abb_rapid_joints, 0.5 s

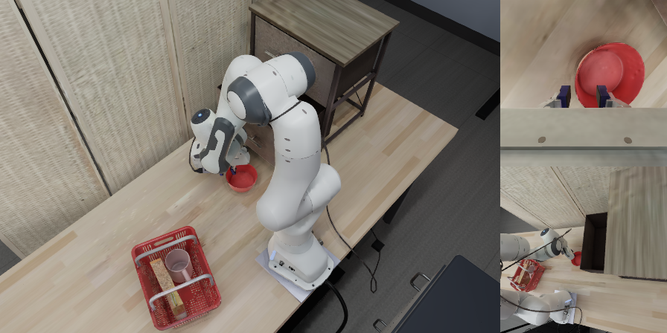R joints -9 11 3 -154 -24 153 -70, 358 -49 71, -18 -16 -97, -73 -64 24, 35. Camera -330 514 1315, 42 -41 -81, -70 -71 0
MoveAbsJ [-9.3,10.9,2.7,-154.2,-24.2,153.1,-69.8], vmax, fine, tool0;
g_MoveTo 35.1;

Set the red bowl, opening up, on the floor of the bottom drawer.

MoveAbsJ [-8.8,16.0,1.4,-152.4,-26.9,156.2,-66.8], vmax, fine, tool0;
g_MoveTo 35.9;
